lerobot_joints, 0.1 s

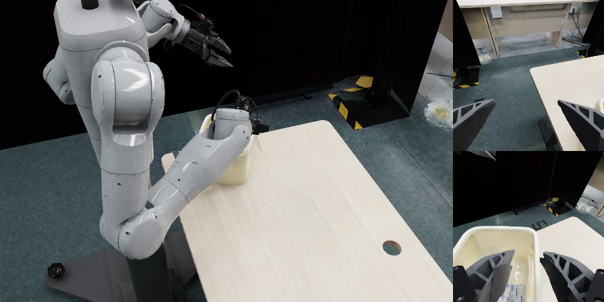R joints -103 -69 70 -129 -9 44 42, 323 27 202, 41 71 -57, 87 -50 1, 38. L joints 118 -77 -123 -134 0 49 -47, 360 298 254, 79 -23 -56, -28 -96 0, 79. Camera -54 -961 1083, 23 70 -68, 95 -31 0
{"right_j1.pos": -103.1, "right_j2.pos": -69.1, "right_j3.pos": 69.7, "right_j4.pos": -128.6, "right_j5.pos": -8.7, "right_j6.pos": 43.5, "right_j7.pos": 41.8, "right_grip.pos": 48, "left_j1.pos": 118.2, "left_j2.pos": -77.4, "left_j3.pos": -123.0, "left_j4.pos": -134.3, "left_j5.pos": -0.1, "left_j6.pos": 48.7, "left_j7.pos": -47.2, "left_grip.pos": 100}

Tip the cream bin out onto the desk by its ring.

{"right_j1.pos": -101.3, "right_j2.pos": -72.5, "right_j3.pos": 68.6, "right_j4.pos": -120.5, "right_j5.pos": -8.4, "right_j6.pos": 36.7, "right_j7.pos": 39.9, "right_grip.pos": 46, "left_j1.pos": 118.2, "left_j2.pos": -77.4, "left_j3.pos": -123.0, "left_j4.pos": -134.3, "left_j5.pos": -0.1, "left_j6.pos": 48.7, "left_j7.pos": -47.2, "left_grip.pos": 100}
